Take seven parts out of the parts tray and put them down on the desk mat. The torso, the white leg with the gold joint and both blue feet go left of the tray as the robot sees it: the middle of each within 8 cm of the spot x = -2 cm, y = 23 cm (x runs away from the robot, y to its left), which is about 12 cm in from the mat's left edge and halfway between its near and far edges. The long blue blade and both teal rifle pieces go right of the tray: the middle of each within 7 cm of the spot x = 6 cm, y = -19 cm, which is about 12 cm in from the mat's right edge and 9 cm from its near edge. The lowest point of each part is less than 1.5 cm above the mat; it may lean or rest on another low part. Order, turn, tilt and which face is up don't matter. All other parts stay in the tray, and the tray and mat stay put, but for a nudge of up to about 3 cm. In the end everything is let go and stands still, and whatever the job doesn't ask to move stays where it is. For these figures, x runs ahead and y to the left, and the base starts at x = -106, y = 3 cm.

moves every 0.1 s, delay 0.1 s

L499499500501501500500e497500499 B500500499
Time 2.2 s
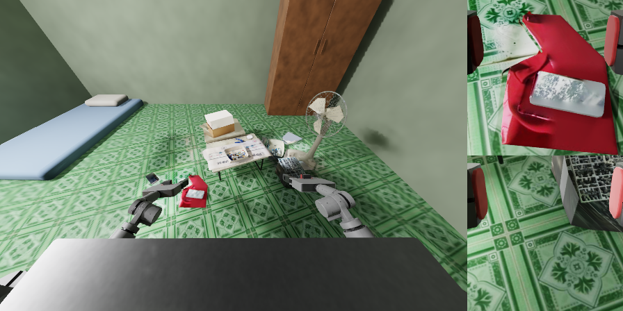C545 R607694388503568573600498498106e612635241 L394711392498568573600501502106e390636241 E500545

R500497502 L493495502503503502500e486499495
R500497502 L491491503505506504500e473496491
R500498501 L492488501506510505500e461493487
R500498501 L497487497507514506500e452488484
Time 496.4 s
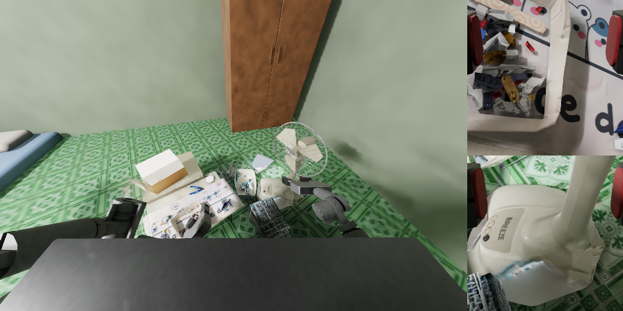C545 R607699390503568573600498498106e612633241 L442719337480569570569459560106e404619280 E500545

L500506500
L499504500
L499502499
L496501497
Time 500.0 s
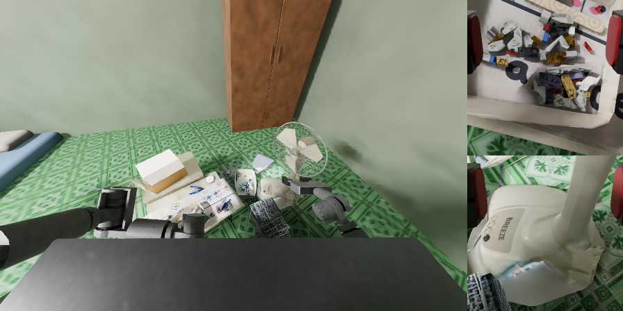C545 R607699390503568573600498498106e612633241 L432717327468582548567483573106e402613288 E500545

L495499496499497505500
L495499496498497505500
L496499497498497505500
L496499497499498504500
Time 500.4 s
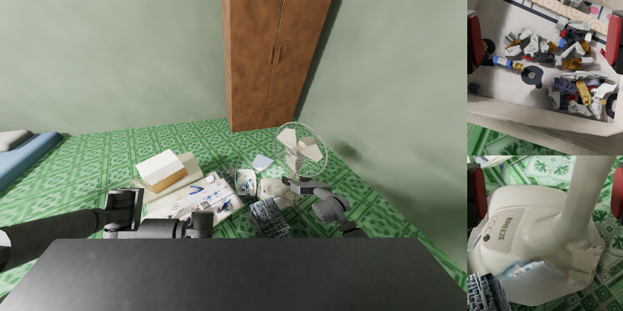C545 R607699390503568573600498498106e612633241 L430716326460580544564490576106e408613287 E500545

L497499498499498504500
L497499498498498504500
L499499499e504504494
L498500499500498501500e503505493
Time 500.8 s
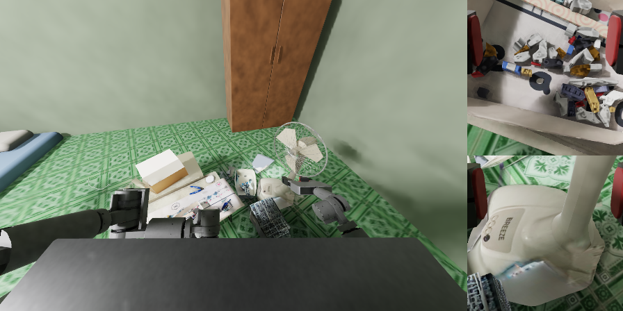C545 R607699390503568573600498498106e612633241 L429716325454579541562495578106e414613286 E500545

L497500498500498502500
L497499498499498503500
L497499498499498503500
L498500498499498503500
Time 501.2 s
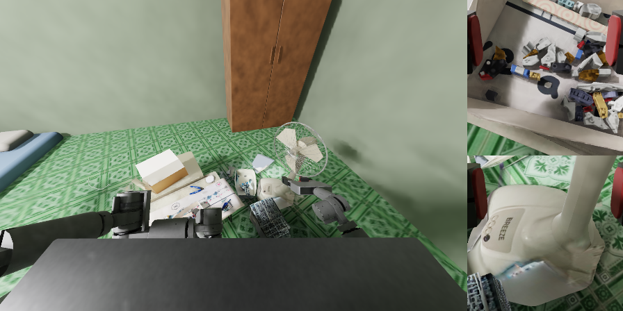C545 R607699390503568573600498498106e612633241 L427716324450578539560499580106e416614284 E500545

L498500498499498503500
L497499499
L497499499499498502500
L496500498499498503500e509503493
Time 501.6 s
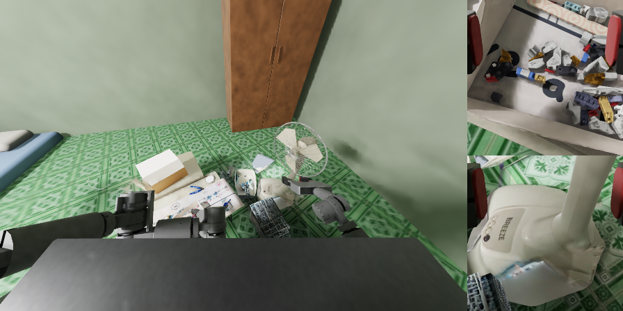C545 R607699390503568573600498498106e612633241 L426716323446576536558502582106e420614283 E500545

L498500498499498503500e509504491
hold
hold
hold
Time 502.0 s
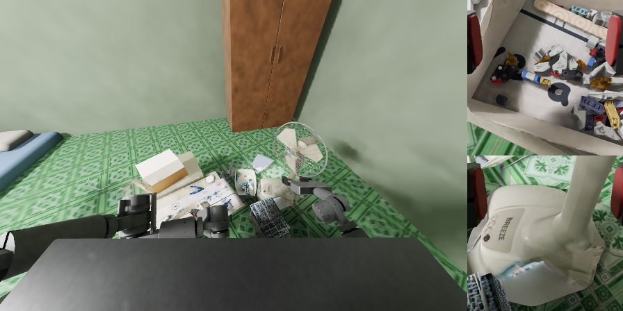C545 R607699390503568573600498498106e612633241 L425715323443575534556504583106e422614281 E500545

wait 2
L501499502504503496500
L502499506507506491500
L503500507508507490500
L500499506508507491500
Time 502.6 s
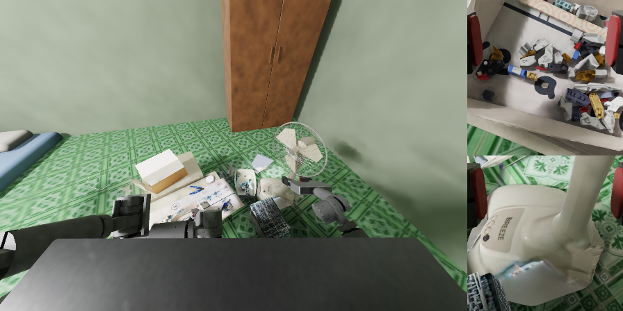C545 R607699390503568573600498498106e612633241 L427715324452577542561494579106e414616281 E500545

L502499506509507490500
L501499507509506490500
L501499507509506490500
L502499507510506491500
